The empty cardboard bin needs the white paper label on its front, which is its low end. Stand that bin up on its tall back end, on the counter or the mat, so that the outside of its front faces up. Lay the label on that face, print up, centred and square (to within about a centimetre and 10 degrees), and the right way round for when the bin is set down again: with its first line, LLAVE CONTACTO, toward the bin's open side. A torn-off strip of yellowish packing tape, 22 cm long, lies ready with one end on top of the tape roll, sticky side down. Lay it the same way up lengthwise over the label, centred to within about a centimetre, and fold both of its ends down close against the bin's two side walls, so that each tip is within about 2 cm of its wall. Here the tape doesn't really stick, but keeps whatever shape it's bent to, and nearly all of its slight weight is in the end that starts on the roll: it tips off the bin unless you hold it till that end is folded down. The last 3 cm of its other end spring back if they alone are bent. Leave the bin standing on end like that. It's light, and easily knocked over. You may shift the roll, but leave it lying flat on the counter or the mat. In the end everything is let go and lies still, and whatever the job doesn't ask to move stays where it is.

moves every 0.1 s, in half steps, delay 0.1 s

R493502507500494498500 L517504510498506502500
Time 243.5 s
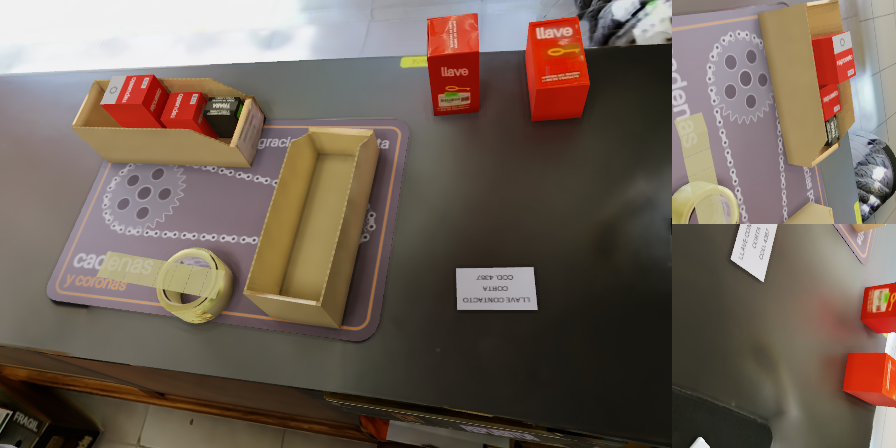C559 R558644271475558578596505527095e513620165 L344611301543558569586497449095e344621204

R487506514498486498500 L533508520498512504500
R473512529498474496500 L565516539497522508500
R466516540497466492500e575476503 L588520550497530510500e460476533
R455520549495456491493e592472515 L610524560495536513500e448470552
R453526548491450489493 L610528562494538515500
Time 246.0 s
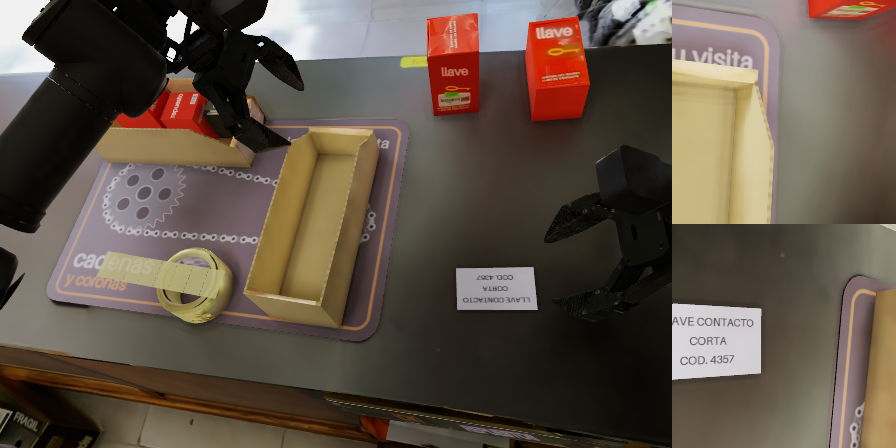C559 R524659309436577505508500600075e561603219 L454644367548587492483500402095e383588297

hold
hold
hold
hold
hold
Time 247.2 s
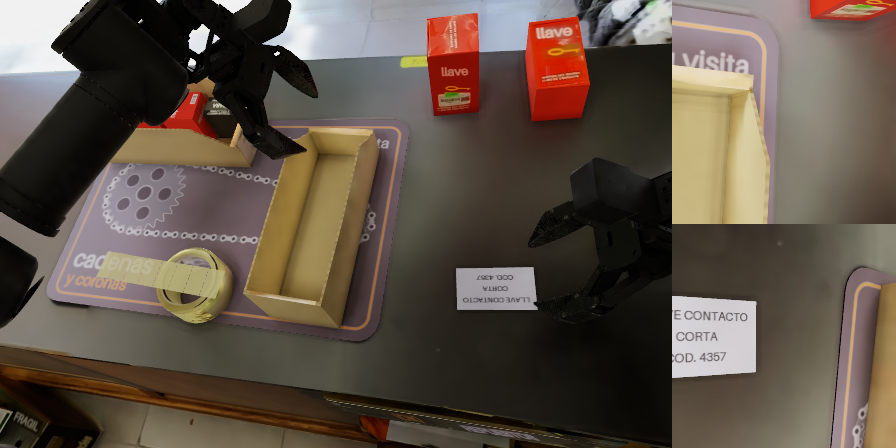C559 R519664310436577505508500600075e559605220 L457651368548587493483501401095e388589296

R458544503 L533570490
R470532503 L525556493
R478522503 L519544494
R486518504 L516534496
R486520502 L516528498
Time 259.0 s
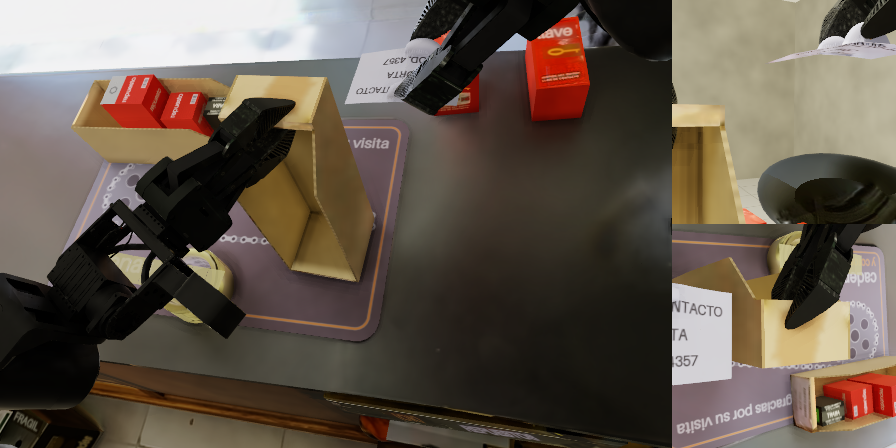C559 R492588331439577519529499596058e559572255 L463599339570502572499600498012e339602269

L500508500
L502504498
L502504500
L502504500
L502504500
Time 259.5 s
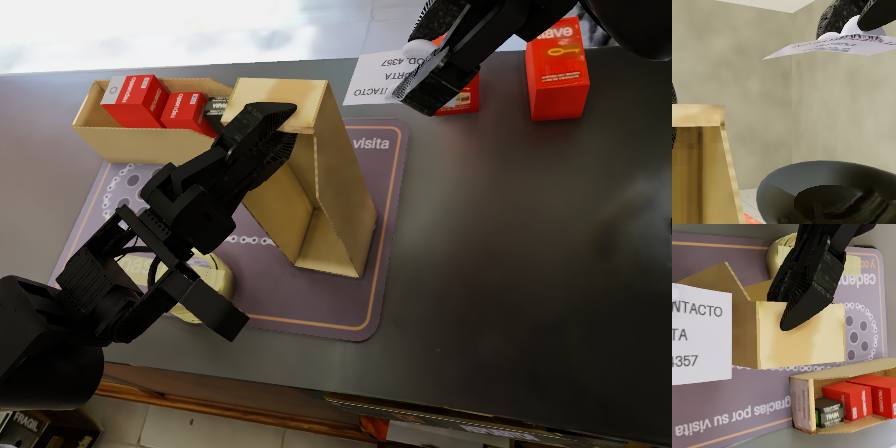C559 R491588330439577518528500596058e559571255 L463600339570500571500600501012e338603268

L502504500
L502504500
L502504500
L502504500
L502504500
L502504500
L502504500498500500525
L502504498498500500525
L502502498498500500521
L502496498500500498509
L502494500
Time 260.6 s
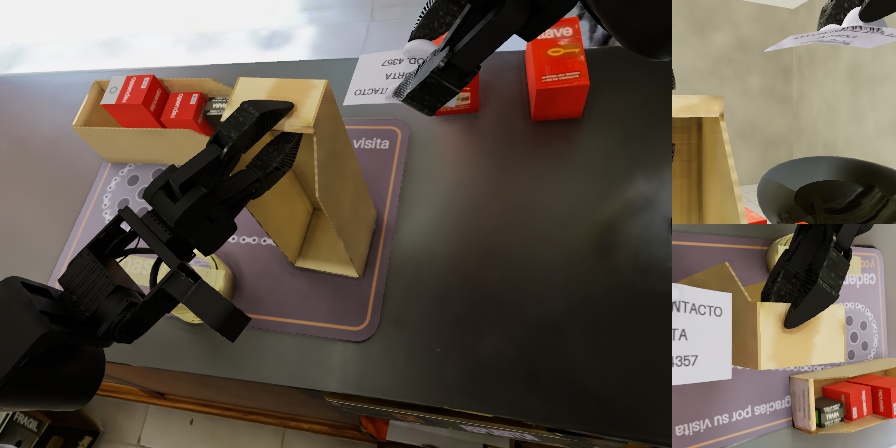C559 R491588330439577518529500596058e559571255 L463601339570501572499600500033e339603268

L500496500
L500496500
hold
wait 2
L486500482
L471500461
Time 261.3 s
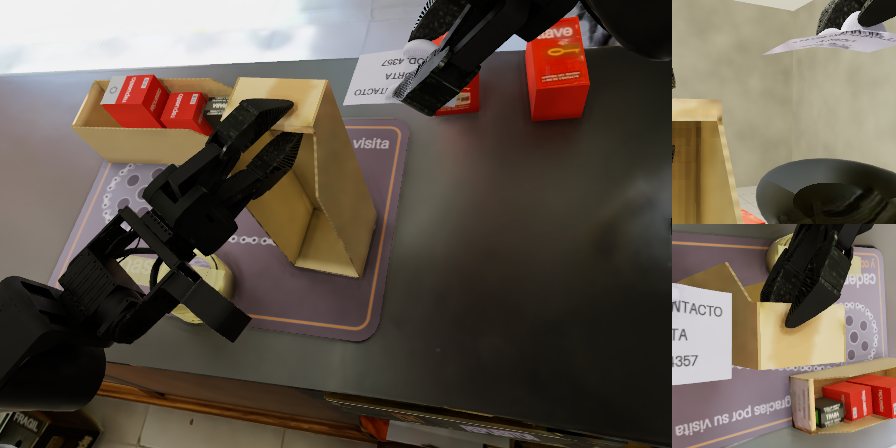C559 R491588330439577518529500596058e559571255 L464601339570500571500600500034e339603268

L453504439
L443506426
L430512434488502503500
L421518447476504505500
L407516481461504509500
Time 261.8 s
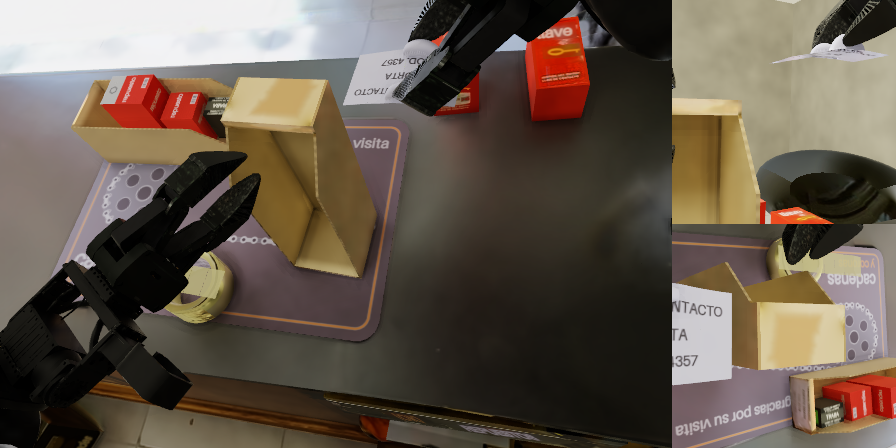C559 R491588330439577518529500596058e559571255 L450602324571504571500600494034e325592255

L402518505449504512500e433324427
L384510524443504513500e454314415
L369508531441502513500e476338412
Re505492493 L355524537439502515500e492382432
Re505490493 L358540539441502515500
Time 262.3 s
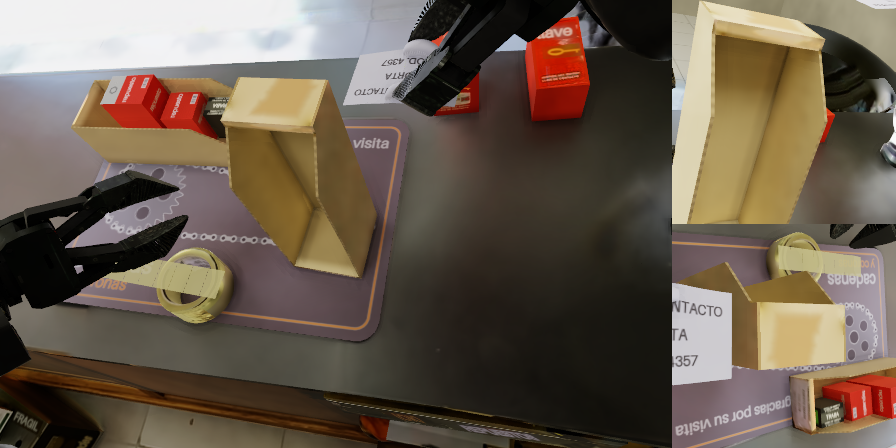C559 R491588330439577518528500596058e559571255 L426611322573544552489583445034e312558239

R489502505 L363562532443502513511
R471508509 L367570530447502510511
R455510511 L370580525447502510514
R451510512 L376582522449500508509
R449510512 L378582522451500508512
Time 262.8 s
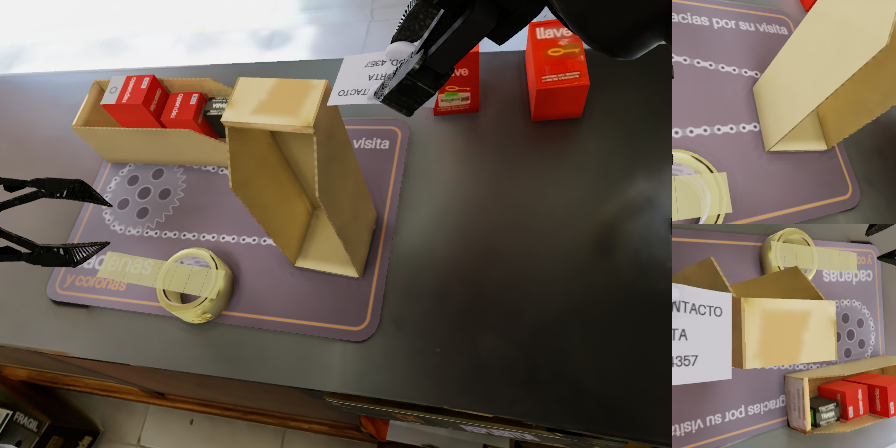C559 R486589332439577519529500596058e557571258 L392628326568571518478543413047e313559240

R451512514500496500490 L380584520449502508509
R455510511 L398570522457500507510
R461508511 L416558522466500504507
R476504505 L442536519478500503506
R490502501 L464524516486498502500e526544529
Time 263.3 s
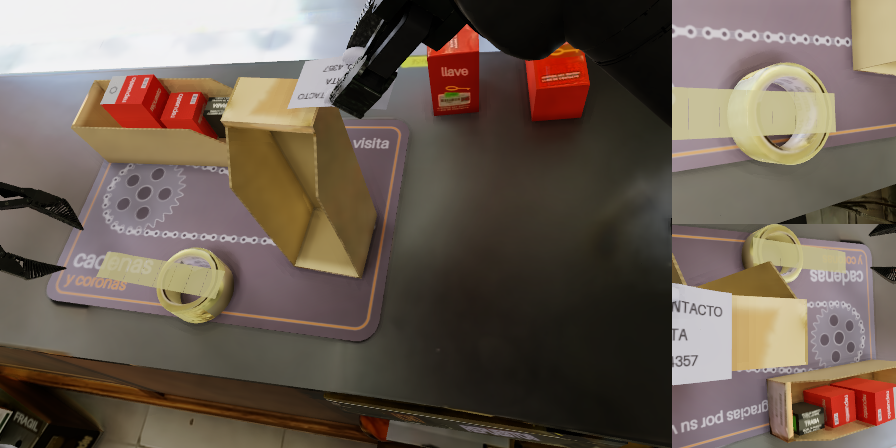C559 R477591335439577518528500596058e551572264 L368645328563577487473506404059e318578253

L485508508e514524513
L496502504
hold
hold
hold
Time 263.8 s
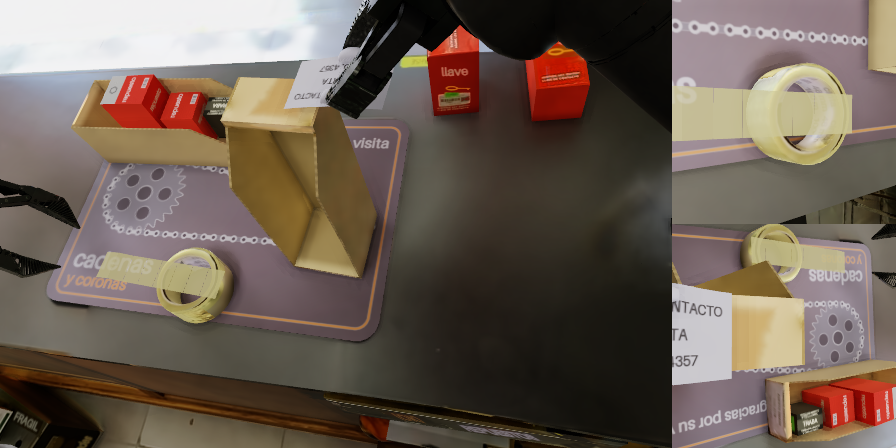C559 R476591336439577518528499596058e551572264 L364648330562576483474500404062e321583257

hold
hold
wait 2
R480504504 L512518497
R461508511 L524536495
R441512513 L537550490
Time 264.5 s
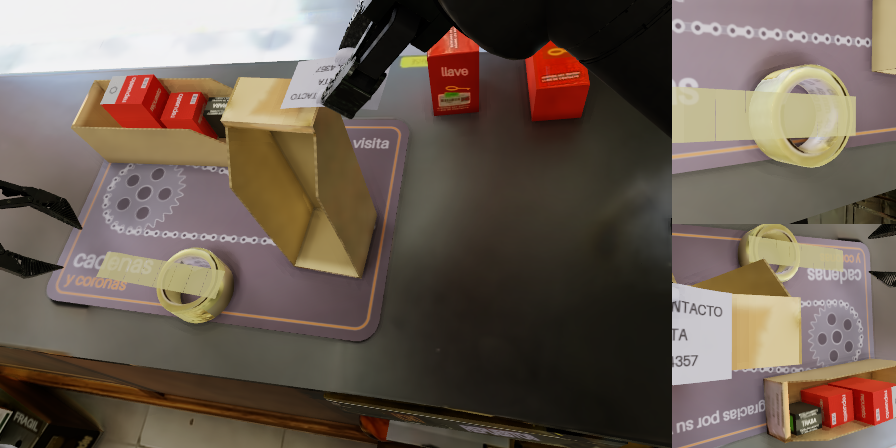C559 R475592336439577518528500596058e550572265 L364649330562577484474500403062e321583257

R435512516500496500490 L541554489
R437512513 L535546488
R445512512 L527536491
R461514509 L521526493
R474516505 L521524493
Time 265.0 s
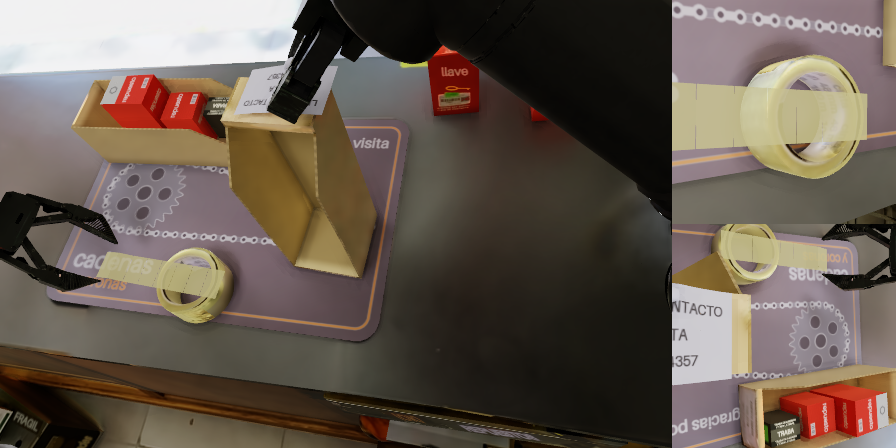C559 R460595340439577517526499596058e540574272 L372661328562577483474500403062e323588258

R484520504 L511514495500500500483
R486522502 L505506495500500500483
R490516501500500500517 L502500500500500500477
R496508500500500500517 L500498500500500500485
R498502500500500500514e506496497 L500498500500500500491
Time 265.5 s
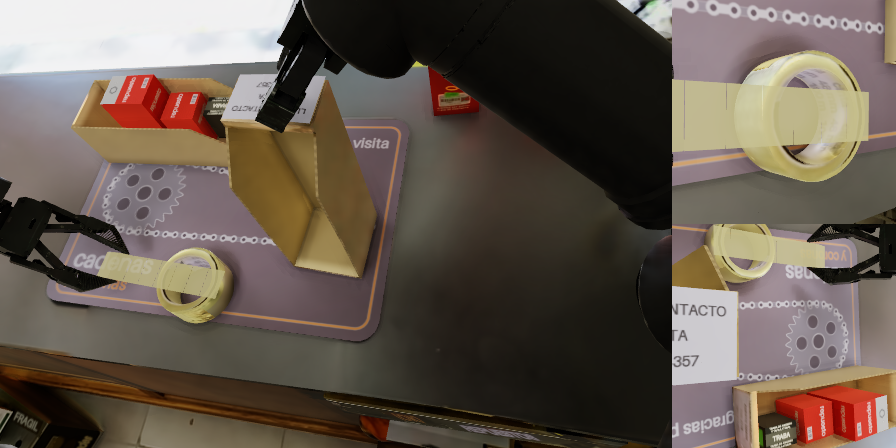C559 R456599341439577517526499596063e538576274 L374663327562577483474500403043e323589257

R500502500500500500507
R504500502
hold
L500500500500500500506
hold
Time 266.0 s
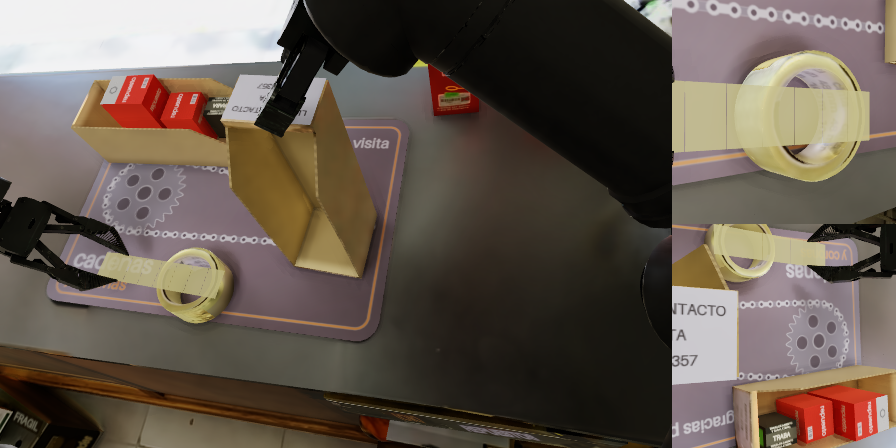C559 R456599341439577517526499596074e538575273 L374663327562577483474500403041e323589257

hold
hold
R510482497 L500484500
R521464493 L500468500
R549458488503500506488 L498454502
R567464484503500510488 L498448502
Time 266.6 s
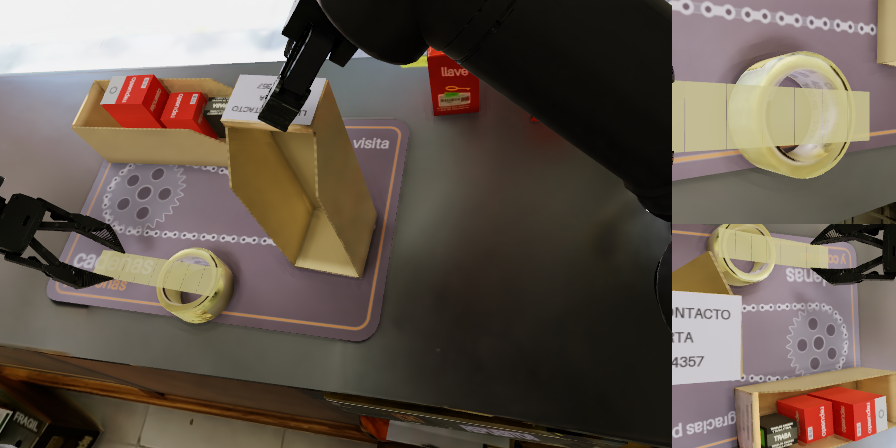C559 R458596340439577517526500597074e539574273 L374661327562576483474500403041e323587257

R590480479503502512472 L500446502
R598488475504502514477 L500446502
R604494474502502516468 L500454502
R600496476502502514477 L498462502
R576500481501502510478 L500480500
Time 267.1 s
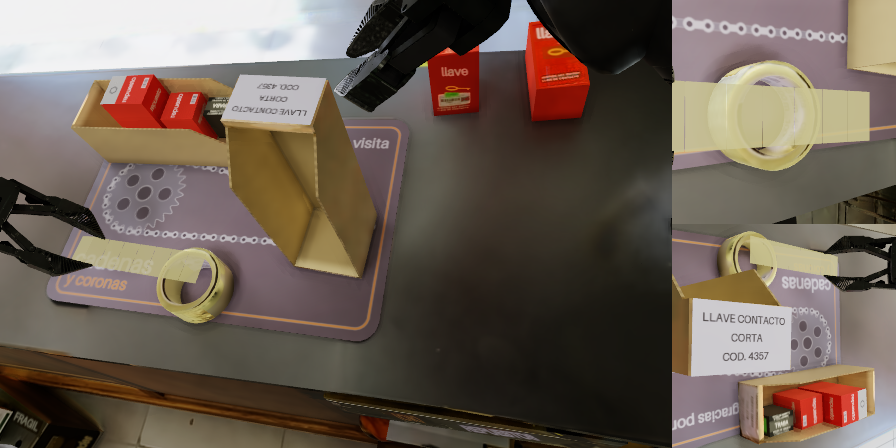C559 R480589334429568519525499597037e555577258 L374647327562577483474500403041e320582255

R555500486501502508487 L500492500
R527502491498502504493
R512504499
hold
hold
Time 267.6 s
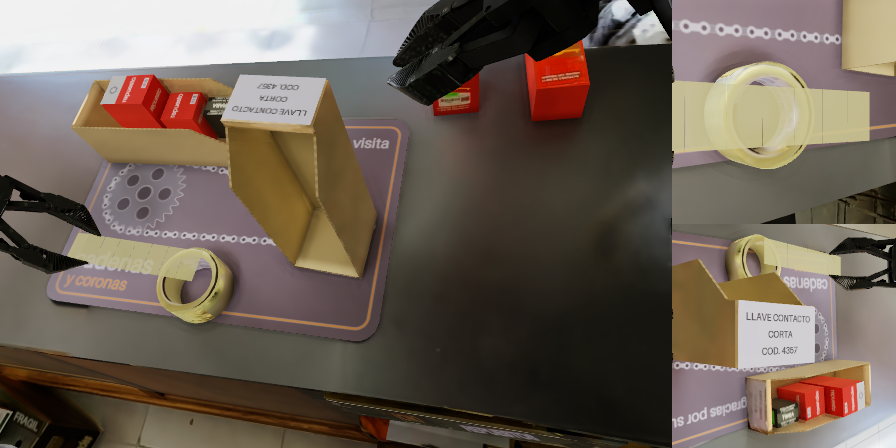C559 R490589332427565521527500596021e561579250 L374646328562577483474500403041e319580255

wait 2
L504482502
L508462501
L517424506
L521400508
L528372513
L530360513
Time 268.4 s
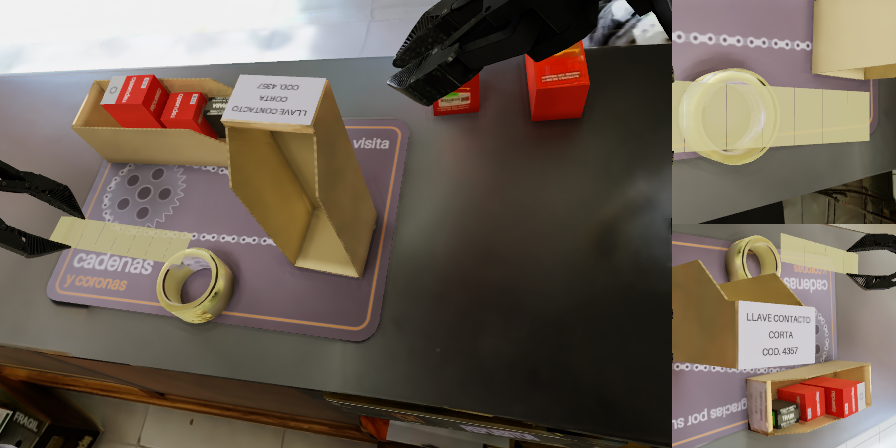C559 R489589332426565520527500596021e561579250 L378630328562576482474498403041e319577256

L536354514
L542354515
L565368521506502499500
L584380527506502499500
L606416528504504498500
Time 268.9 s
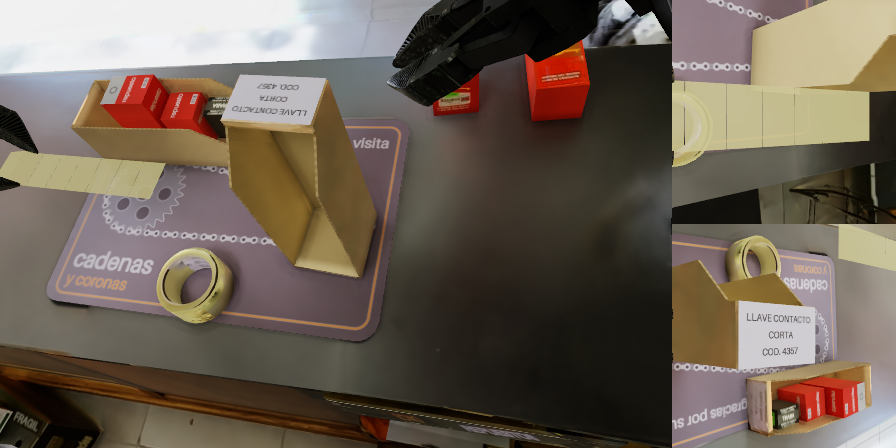C559 R489589332426565520527500596021e561579250 L386600330562577483475498403041e322573263

L616446531
L622484528
L622504530e561490561
L622518528e561490555
L618522529
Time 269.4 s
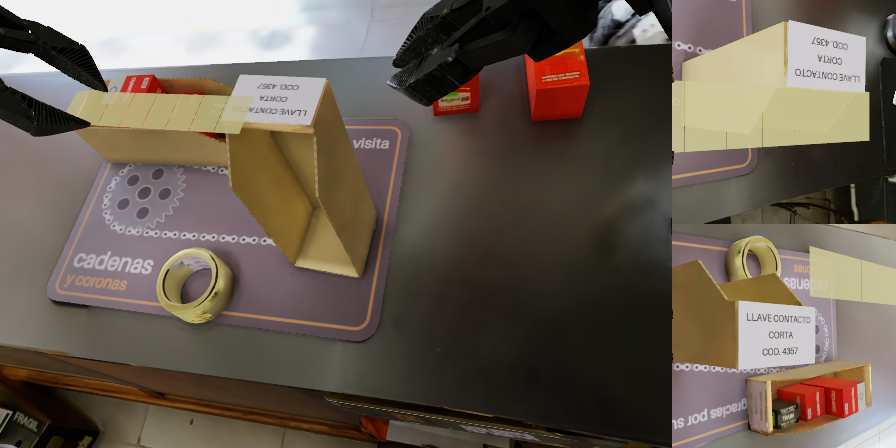C559 R489589332426565520527500596021e561579250 L417590338562576483474500403041e339573282

L610522526
L599522523
L570514516
L546510511e526486515
L519504510e509484507
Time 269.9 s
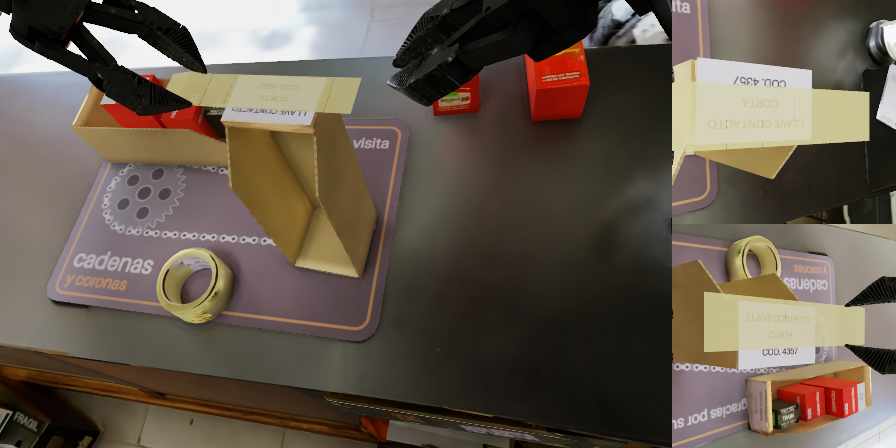C559 R489589332426565520527500596021e561579250 L440595343562576482473500404041e353573292

L505500505
hold
hold
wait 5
R484506502 L502512500
R470512505 L504522500
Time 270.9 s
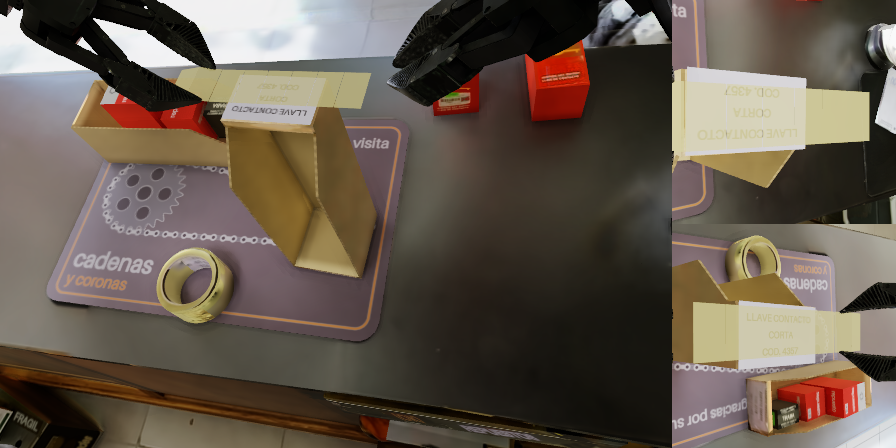C559 R489589332427565520527500596021e561579250 L442595344562576483473500404041e354571293

R460516507 L504528498
R459518507 L502528498
R460518507 L500518498
R462516506 L498510498
R480520502 Le492486499
